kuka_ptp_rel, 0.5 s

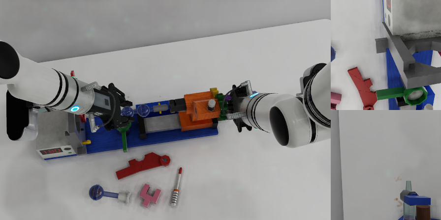R joints 115 98 -46 93 17 -20 96, 434 -135 119, 51 0 -86, -86 -1 -51, 14. L joints -62 -88 -38 -44 67 -53 -96, 457 82 114, 17 -49 -85, 98 1 19, 26. Camera 110 55 785, 45 -7 -89, -15 -99 0

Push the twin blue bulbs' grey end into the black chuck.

R: GRIP(0.0)
L: PTP_REL {A1 -0.59, A2 -0.63, A3 0.27, A4 -0.10, A5 0.34, A6 0.48, A7 -0.98}
L: GRIP(0.0)
